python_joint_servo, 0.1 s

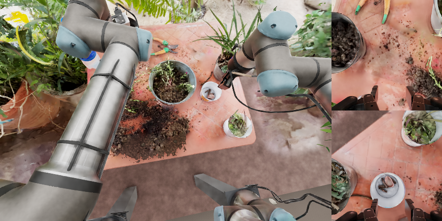R joints 81 -80 101 -111 -90 -61, 551 -260 182, -1 0 -100, -79 61 1, 48. L joints 70 -56 69 -108 -88 -127, 745 182 176, 9 0 -100, -95 -29 -8, 50. Camera 315 77 773, 24 -12 -96, -16 -98 8
right.servo_j([1.410, -1.398, 1.771, -1.940, -1.574, -1.066])
right.gripper.move(0.048)
left.servo_j([1.219, -0.973, 1.211, -1.891, -1.545, -2.210])
left.gripper.move(0.050)

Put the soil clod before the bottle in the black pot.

left.servo_j([1.227, -0.976, 1.246, -1.920, -1.546, -2.207])
